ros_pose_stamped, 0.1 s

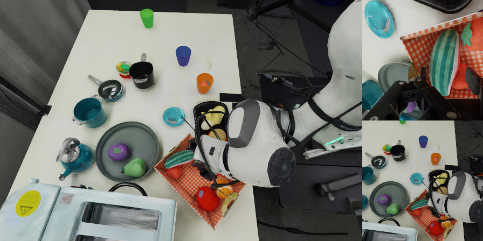R 522 157 121, 43 -28 -86, -37 81 -45, 57. Camera 551 340 746, 2 -45 -89, -100 -5 0
pose: {position: {x: 0.5221, y: 0.1571, z: 0.1215}, orientation: {x: -0.234, y: 0.935, z: -0.197, w: 0.179}}
gripper: {position: 0.0571}

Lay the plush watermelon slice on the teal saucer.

pose: {position: {x: 0.5248, y: 0.1581, z: 0.1195}, orientation: {x: -0.234, y: 0.935, z: -0.199, w: 0.180}}
gripper: {position: 0.0582}
